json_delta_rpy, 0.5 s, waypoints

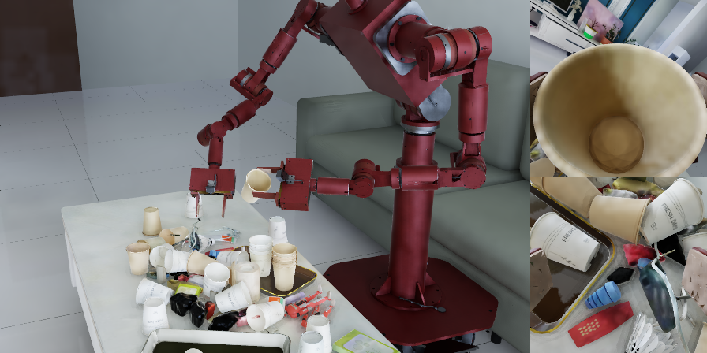R 494 -103 165, 27 56 -78, 91 -41 2, 74. L 416 146 345, 85 -52 -2, -41 -68 61, 71. Camera 964 1673 955, -33 -88 -34, -94 35 0

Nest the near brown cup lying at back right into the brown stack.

{"right": {"position": {"x": 31.6, "y": -125.6, "z": -40.0}, "rotation": {"roll": -9.5, "pitch": 5.9, "yaw": -17.0}}, "left": {"position": {"x": -0.2, "y": -0.2, "z": 0.1}, "rotation": {"roll": 0.0, "pitch": 0.0, "yaw": -0.1}, "grip": 0.95}}
